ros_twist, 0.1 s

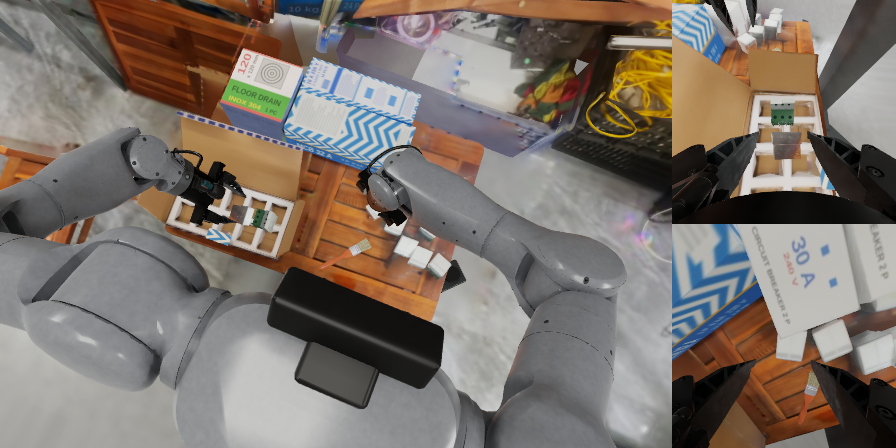R 334 22 78, 2 9 -100, -49 -87 -9, 68. L 198 313 102, 6 -57 -82, -100 -10 0, 61. Camera 71 18 1021, 19 7 -98, 38 -92 1

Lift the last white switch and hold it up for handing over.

right_twist: {linear: {x: 0.015, y: -0.022, z: 0.004}, angular: {x: -0.20, y: 0.04, z: -0.14}}
right_gripper: {position: 0.068}
left_twist: {linear: {x: 0.000, y: 0.000, z: 0.000}, angular: {x: 0.00, y: 0.00, z: 0.00}}
left_gripper: {position: 0.062}
